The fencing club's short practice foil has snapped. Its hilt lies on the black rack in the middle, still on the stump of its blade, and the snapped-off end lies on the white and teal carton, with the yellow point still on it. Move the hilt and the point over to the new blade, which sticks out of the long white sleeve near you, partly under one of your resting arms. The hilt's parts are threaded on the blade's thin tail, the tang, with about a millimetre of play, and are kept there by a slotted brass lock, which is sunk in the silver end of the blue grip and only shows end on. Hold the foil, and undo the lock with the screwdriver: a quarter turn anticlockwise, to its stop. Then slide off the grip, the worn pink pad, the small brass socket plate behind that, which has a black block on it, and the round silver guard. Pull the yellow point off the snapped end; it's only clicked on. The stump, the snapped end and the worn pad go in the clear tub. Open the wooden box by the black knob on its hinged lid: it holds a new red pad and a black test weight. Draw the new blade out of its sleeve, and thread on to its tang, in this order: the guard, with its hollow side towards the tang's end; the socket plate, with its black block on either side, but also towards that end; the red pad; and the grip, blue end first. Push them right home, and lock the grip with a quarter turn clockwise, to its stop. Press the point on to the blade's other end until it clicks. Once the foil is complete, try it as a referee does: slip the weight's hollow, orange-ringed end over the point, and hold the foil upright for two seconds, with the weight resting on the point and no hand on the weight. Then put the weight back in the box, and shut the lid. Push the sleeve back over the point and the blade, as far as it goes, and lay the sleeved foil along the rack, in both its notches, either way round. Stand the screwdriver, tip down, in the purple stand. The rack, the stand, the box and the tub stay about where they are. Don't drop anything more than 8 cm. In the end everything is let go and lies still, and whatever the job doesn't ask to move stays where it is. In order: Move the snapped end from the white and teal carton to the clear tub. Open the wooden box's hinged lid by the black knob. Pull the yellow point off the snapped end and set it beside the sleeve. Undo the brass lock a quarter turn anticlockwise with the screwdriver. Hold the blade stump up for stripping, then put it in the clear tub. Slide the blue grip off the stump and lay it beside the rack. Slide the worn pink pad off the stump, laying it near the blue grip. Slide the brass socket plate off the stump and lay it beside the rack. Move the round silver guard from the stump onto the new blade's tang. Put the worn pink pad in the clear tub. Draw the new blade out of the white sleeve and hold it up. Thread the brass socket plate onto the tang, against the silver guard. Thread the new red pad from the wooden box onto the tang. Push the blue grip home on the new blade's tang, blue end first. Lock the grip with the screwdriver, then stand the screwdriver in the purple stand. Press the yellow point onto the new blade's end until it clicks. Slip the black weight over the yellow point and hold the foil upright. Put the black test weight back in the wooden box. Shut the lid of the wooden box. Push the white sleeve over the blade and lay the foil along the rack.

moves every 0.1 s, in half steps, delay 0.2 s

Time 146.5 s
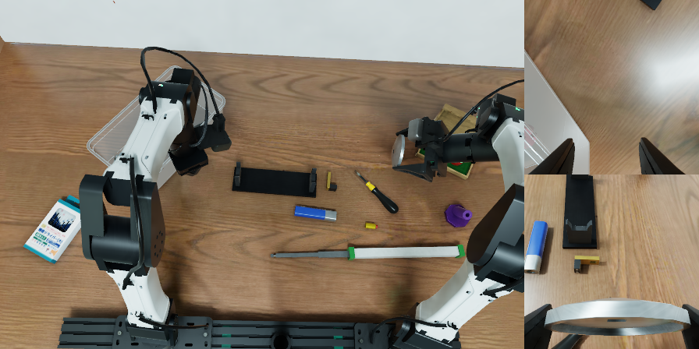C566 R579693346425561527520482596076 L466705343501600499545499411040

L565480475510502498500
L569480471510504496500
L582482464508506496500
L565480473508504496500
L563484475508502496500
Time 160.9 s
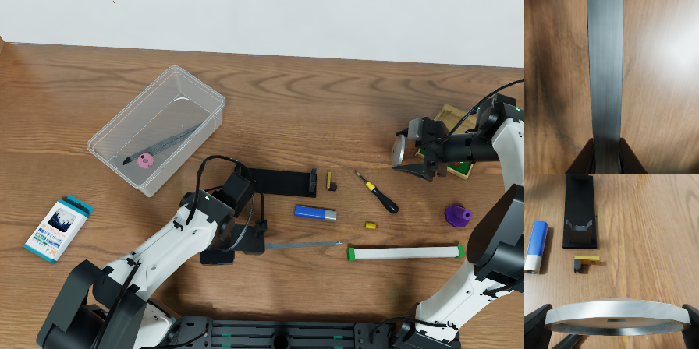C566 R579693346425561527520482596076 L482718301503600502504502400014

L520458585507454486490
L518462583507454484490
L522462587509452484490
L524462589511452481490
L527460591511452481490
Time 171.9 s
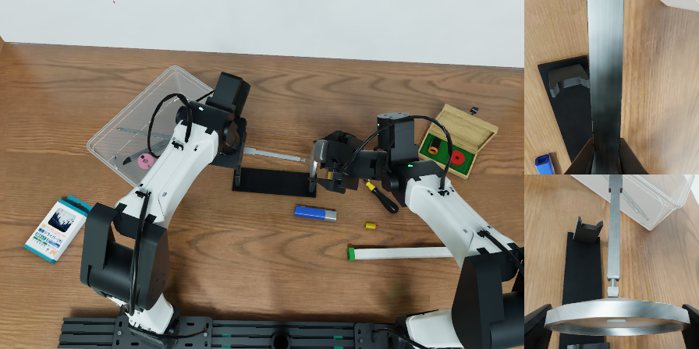C566 R533694342425555536517463591076 L491696351509594532519466592014

R514516495496508496490
R514516495496508496490
R514516495496508496490
R514516493496508496490
R512514497496506496490
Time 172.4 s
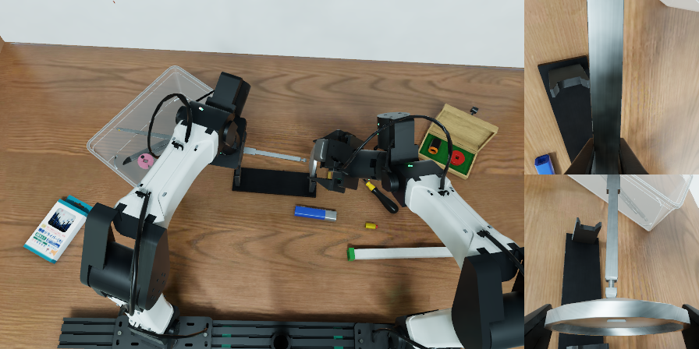C566 R533694342425555537518463591076 L491696351509594532519466592014

R510506500498506496490
R508502502
R506502502
R504502500
R502504498
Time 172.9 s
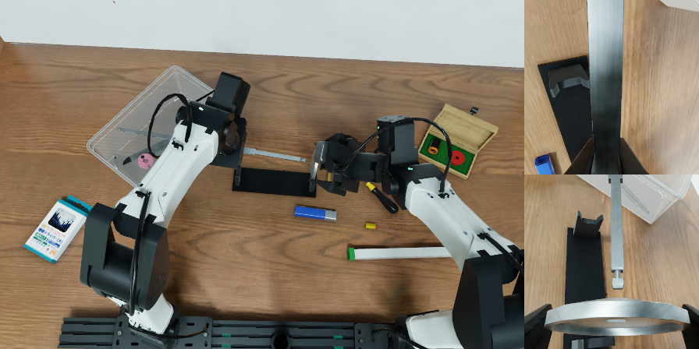C566 R534695341427556538519464591076 L491696351509594532518466592014

hold
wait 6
R496496500
R492490498
R488490501
R482488505
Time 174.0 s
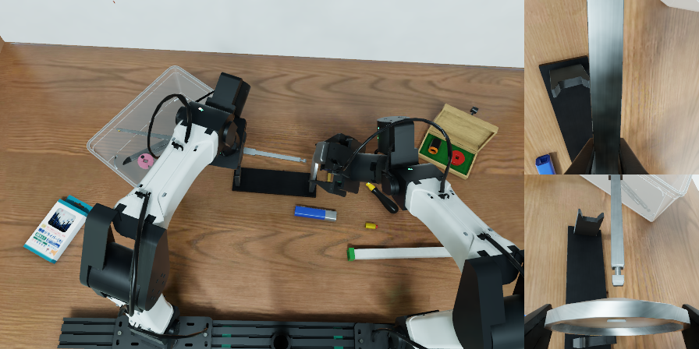C566 R534696341427557537520465592076 L490696351509594532518467592014

R484488505
R486488507
R492488508
R492488508506498502490
R490488508506498502490
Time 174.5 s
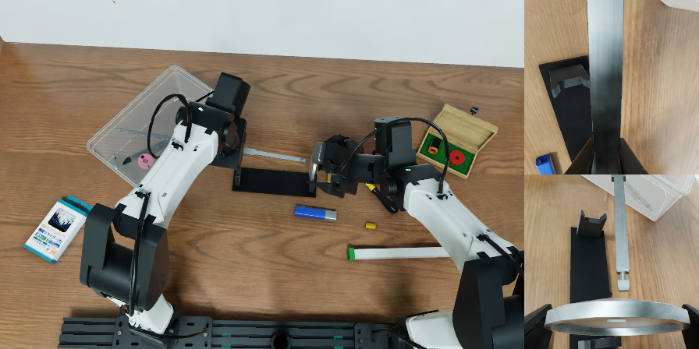C566 R533696340427558537520467592076 L490696351509594532518467592014

R490488506506498502490
R492490504
R496492504
R498492506
R498492506
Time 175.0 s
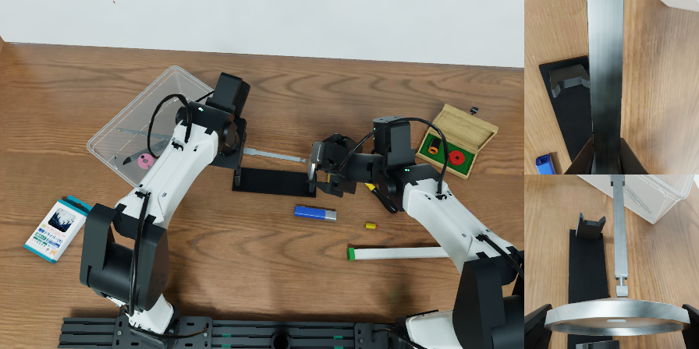C566 R533696340427557537520466592076 L490696351509594532518467592014

R498492504
R498492504
R498494504
R498494504
R498496502
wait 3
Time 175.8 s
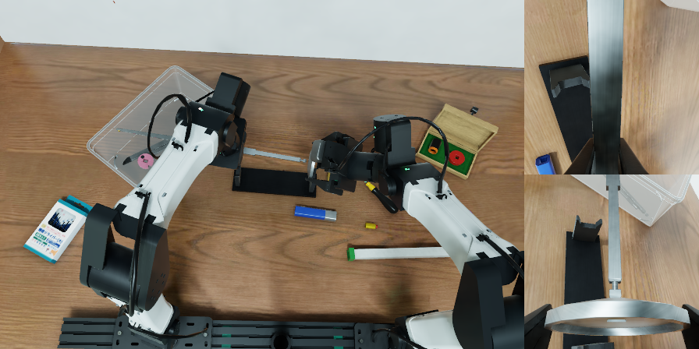C566 R532695341427556538520464591076 L490696351509594532518467592014

R496502500
R490502500
R486502503
R484504505
R484504505
R482506505
R484506503
